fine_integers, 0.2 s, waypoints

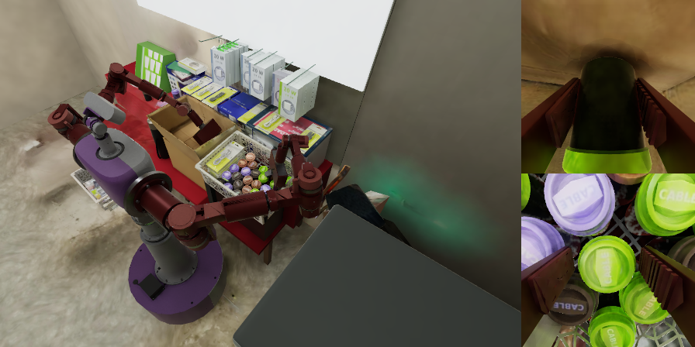R 506 -324 89, -4 12 -99, 66 75 6, 55. L 547 95 35, 14 -63 -76, 97 22 0, 43. Camera -185 -802 1137, 50 41 -76, 63 -77 0
50569,-32442,8928,-10765,-28691,-1473,5488,54750,9500,3513,15774,19821,-5821,4253

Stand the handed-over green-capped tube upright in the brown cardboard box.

50566,-32457,8896,-10769,-28687,-1466,5071,54729,9487,3443,15823,19815,-5834,4070
